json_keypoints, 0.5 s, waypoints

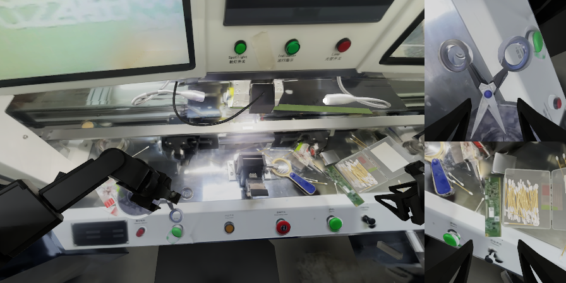R 356 -465 111, 46 21 -86, 44 -90 2, 55. L 362 182 36, -10 -23 -97, -92 40 1, 55. Base. Camera 217 24 642, 50 0 -87, 0 -100 0
{"right": {"points": [300.6, -490.1, 215.1, 338.9, -431.6, 110.7, 372.2, -498.7, 112.2]}, "left": {"points": [374.2, 208.7, 152.6, 327.2, 196.6, 36.6, 396.4, 166.6, 36.2]}, "base": [0.0, 0.0, 0.000]}

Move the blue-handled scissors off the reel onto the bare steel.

{"right": {"points": [300.6, -489.9, 215.2, 339.0, -431.3, 110.8, 372.4, -498.5, 112.3]}, "left": {"points": [377.8, 205.0, 152.1, 330.4, 191.9, 36.2, 400.4, 161.6, 36.2]}, "base": [-0.1, 0.0, 0.000]}
